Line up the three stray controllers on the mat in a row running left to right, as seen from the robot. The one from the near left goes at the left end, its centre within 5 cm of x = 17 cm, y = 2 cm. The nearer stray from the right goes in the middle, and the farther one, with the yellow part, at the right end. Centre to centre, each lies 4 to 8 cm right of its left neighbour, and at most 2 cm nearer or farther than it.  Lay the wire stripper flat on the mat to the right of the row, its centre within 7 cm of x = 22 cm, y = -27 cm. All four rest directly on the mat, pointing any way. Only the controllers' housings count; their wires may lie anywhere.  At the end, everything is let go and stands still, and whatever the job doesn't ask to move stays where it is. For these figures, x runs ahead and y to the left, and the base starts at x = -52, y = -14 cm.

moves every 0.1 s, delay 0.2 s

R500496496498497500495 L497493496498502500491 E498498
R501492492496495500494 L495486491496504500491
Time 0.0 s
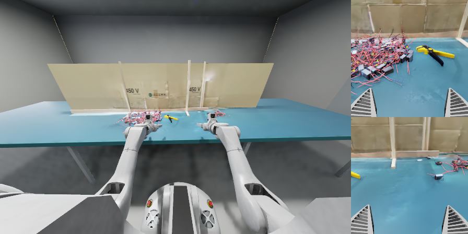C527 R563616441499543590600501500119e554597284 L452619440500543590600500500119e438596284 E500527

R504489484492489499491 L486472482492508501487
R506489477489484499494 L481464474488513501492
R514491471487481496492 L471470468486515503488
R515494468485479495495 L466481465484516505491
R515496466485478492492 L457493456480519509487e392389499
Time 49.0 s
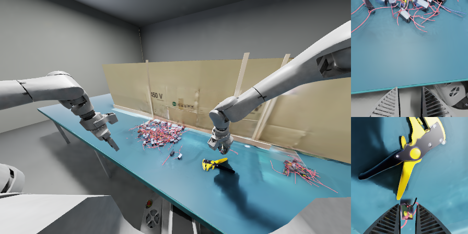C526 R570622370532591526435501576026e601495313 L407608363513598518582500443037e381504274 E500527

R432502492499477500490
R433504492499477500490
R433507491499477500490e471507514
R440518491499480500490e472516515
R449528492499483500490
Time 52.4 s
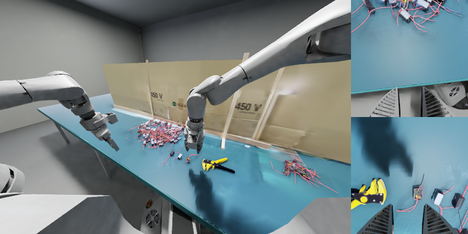C526 R524609358507598521404501527050e592488316 L407608363513598518582500443037e381504274 E500527

hold
hold
hold
hold
hold
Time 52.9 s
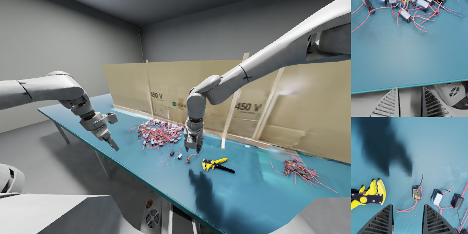C526 R524609358507598521404501527050e592488315 L407608363513598518582500443037e381504274 E500527

hold
hold
hold
hold
hold
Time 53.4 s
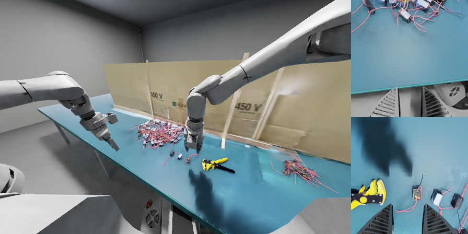C526 R524609358507598521404501527050e592488315 L407608363513598518582500443037e381504274 E500527

hold
hold
hold
hold
hold
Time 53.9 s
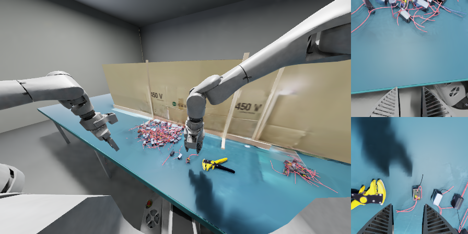C526 R524609358507598521404501527050e592488315 L407608363513598518582500443037e381504274 E500527

done
